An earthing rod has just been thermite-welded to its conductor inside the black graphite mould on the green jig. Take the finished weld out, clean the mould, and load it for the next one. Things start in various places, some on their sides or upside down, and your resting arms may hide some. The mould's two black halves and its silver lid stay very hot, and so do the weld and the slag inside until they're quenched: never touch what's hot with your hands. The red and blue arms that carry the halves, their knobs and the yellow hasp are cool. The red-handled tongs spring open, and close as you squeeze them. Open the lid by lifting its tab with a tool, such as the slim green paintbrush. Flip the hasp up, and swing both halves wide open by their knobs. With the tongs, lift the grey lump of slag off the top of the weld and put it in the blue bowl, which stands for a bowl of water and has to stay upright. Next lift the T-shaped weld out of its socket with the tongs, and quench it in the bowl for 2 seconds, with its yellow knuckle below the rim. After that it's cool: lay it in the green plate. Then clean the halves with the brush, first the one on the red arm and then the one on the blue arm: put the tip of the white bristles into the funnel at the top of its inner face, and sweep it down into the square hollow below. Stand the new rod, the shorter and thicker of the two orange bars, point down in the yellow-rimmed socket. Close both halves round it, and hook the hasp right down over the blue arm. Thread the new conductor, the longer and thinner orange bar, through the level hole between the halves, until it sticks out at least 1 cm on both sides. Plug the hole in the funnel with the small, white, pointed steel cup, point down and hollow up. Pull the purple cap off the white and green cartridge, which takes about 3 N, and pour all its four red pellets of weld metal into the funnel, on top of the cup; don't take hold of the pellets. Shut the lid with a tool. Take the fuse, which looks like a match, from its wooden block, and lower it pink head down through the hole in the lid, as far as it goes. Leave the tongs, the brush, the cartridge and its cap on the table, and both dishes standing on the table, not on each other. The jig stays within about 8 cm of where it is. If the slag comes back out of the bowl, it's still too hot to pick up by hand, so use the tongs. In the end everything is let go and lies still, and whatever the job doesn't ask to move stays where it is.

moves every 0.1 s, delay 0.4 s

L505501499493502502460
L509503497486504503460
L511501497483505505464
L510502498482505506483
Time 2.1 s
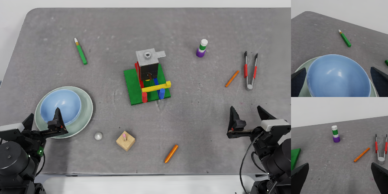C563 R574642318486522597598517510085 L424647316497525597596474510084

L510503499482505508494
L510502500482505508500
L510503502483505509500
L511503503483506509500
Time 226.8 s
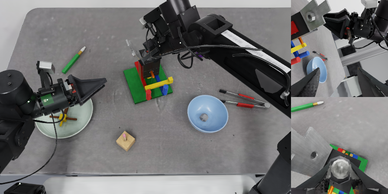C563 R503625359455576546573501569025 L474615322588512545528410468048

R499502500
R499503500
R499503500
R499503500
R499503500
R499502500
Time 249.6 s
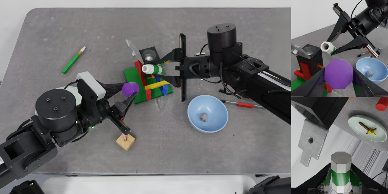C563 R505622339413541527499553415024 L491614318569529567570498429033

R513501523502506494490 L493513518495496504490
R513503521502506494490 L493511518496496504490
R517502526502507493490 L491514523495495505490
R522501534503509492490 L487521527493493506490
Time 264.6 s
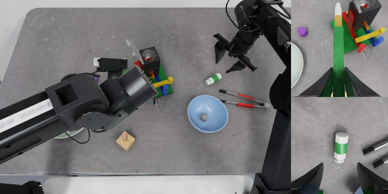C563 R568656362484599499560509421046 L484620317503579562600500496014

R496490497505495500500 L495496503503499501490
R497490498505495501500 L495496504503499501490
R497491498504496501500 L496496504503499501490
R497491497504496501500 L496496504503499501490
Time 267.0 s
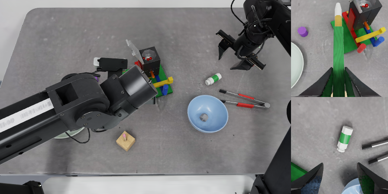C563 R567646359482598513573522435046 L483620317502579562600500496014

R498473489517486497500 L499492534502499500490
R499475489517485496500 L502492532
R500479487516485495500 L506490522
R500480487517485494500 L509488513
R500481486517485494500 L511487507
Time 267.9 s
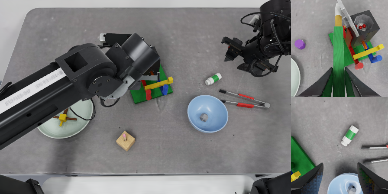C563 R567633349481591537588533465046 L487617330503579562600499497014

R501488485518487491500 L511495508502498502490
R500489485518487491500 L511497508502498502490
R500491486518488491500 L510498508503498502490
R500493493512492494500 L505497506503498501490
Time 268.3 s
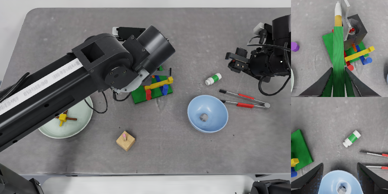C563 R567628342480583553595530489046 L493615332503579561600499496014

R500494495511494494500 L498496505503498501490
R500496493512494494500 L495495504503498501490
R500495492512494493500 L495496504503498502490
R500494497509496495500 L495495504503498502490
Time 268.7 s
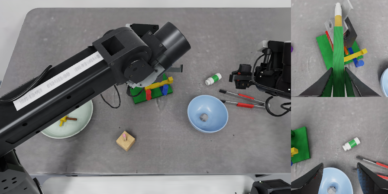C563 R567625335479573565597521509046 L499616334503580560600499496014

R500495497508496496500 L495495504503498501490
R501497496508496496500 L495496504503498501490
R500497495508496496500 L495496504503498501490
R500496495509496496500 L495496504503498501490
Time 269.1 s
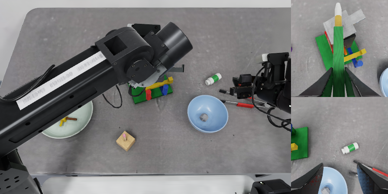C563 R567625331479566572598512518046 L500616334503580560600499496014

R500496496509496496500 L495496504503498501490
R500495499506497497500 L495496504503498501490
R499495501503499499500 L496497503502498501490
R499495501 L498498502
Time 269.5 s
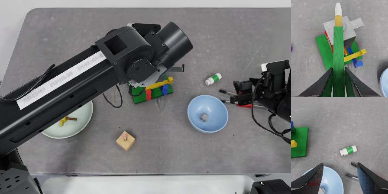C563 R567625329478561576597505524046 L500616334503580560600499496014

R500496501
R500496502
R500496502
R500495501
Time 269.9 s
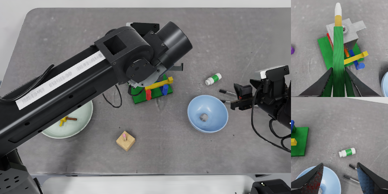C563 R567625328478558578596501527046 L499615335502579562600500497014

R500496501
R500496502
R500496502
R501496502
R501496501
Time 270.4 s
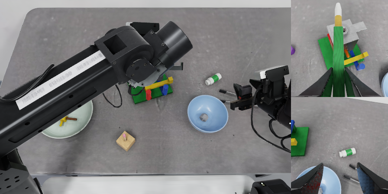C563 R567625328478558578596501527046 L499615335501578562600500498014

R500495501
R500495501
R500496501
R500496501 L500501487
R500496501 L500502475
R500496501 L506512471500508501490
R500496501 L511522475500514502490
R500496502 L511516487500511501490
R500497501 L515518491500512500490
R500498501 L516525491500514499490
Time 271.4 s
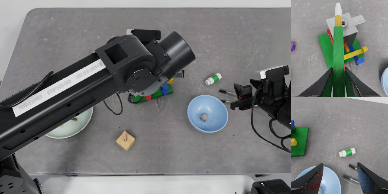C563 R567625328478558578596500527046 L499616329501578562600501496014

L517526490500514500490
L519526490500511498490
R500498501 L520527490500509497490
L521531489499509496490
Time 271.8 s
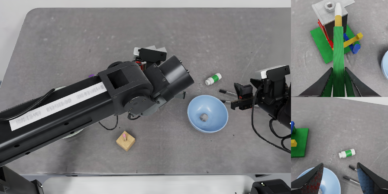C563 R567624328478558579596500527046 L502624324508578562598505482014

L515520493499506497490
L515521495499505497490
L516527494500506497490
L518536491499508498490
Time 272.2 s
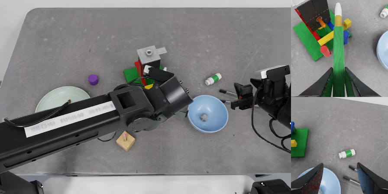C563 R567624328478557579596500527046 L507636320515579560595505470014

L514523494499506498490
L514521495499506497490
L515527495500506498490
L516537492499508499490
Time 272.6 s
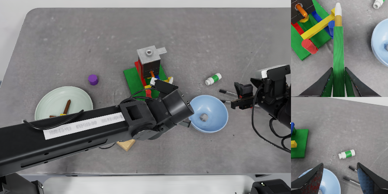C563 R567624328478557579596500526046 L512646318520579558593503464014

L512524494499506498490
L510522495500506497490
L510528494500506497490
L508529493499506499490
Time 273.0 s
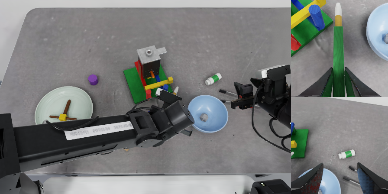C563 R567624328478557579596501526046 L516657317524579557591503458014

L507520495499504498490
L506514498500503497490
L504515498
L503516498
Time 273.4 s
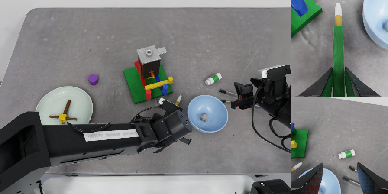C563 R567624328478557579596501526046 L518667315527579555588502453014

L503509498
L503504498
L503501499499501499523
L502501499499501499523
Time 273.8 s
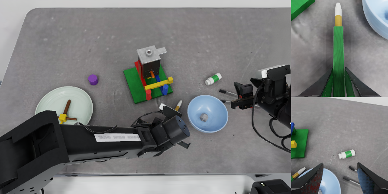C563 R567624328478557579596501526046 L519674314529579555587502451014

L502501498499501499518
L502501498
L502501498
L502501498
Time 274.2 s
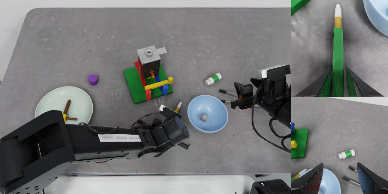C563 R567624328478557579596501526046 L519675314529578555587502451025

L502501498
L498486493
L494471489
L484465496498507500495
L474470507497513501495
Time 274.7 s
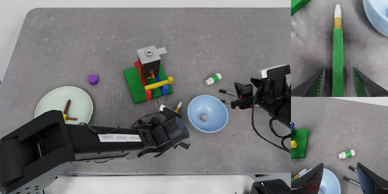C563 R567624328478557579596501526046 L519675314529578555587501451035

L468481514498518500500
L468488515500522498500
L483494507501516498500
L484492505503516496500
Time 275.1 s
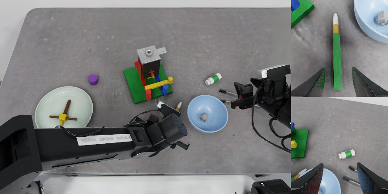C563 R567624328478557579596501526046 L516665313534578552585498447033

L477491505504520493500
L468490507504521492500
L469490503504522491500
L482493497503517493500
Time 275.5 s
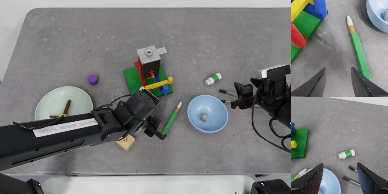C563 R567624328478557579596501526046 L505660318545578543573496431031

L483494492505516491500
L478494488507517488500
L475499485508518485500
L480504482508519484500
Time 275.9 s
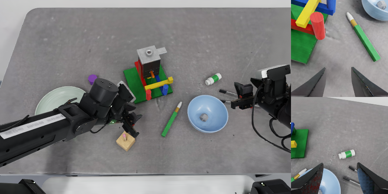C563 R567624328478557579596501526046 L493658321560572534556492418031

L483510480508519483500
L486513479508519483500
L487510475509517482500
L488504474510514481500
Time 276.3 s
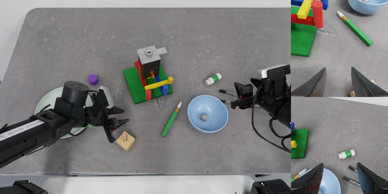C563 R567624328478557579596501526046 L483659317575560527540491409031

L493498481509510486500
L499495483509507487500
L502496482508506487500
L502495482507505487500
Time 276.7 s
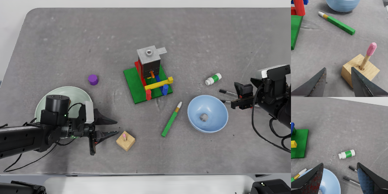C563 R567624328478557579596501526046 L477665309589542515520491402031

L506494491505504491500
L508495496502502495500
L509497498
L508499498
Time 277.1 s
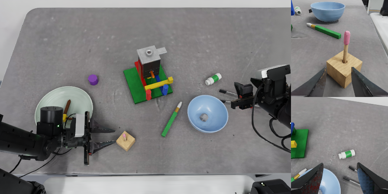C563 R567624328478557579596501526046 L476666303596527511512498401031

L508500499
L507500498
L505499498
L502499497
